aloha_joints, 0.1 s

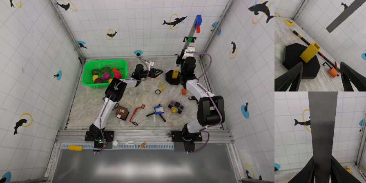R joints 7 88 58 32 13 2, 493 -288 318, 99 -12 3, -12 -99 -3, 20. L joints -34 148 102 45 45 -41, 479 -151 123, 21 -98 -2, -73 -17 66, 56. Camera -177 1 945, 50 4 -87, 1 -100 -4
[-0.595, 2.580, 1.773, 0.785, 0.788, -0.721, 0.58, 0.115, 1.540, 1.010, 0.553, 0.225, 0.037, 0.21]

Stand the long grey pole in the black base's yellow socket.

[-0.595, 2.580, 1.773, 0.785, 0.788, -0.721, 0.58, 0.118, 1.562, 0.987, 0.468, 0.210, 0.041, 0.00]
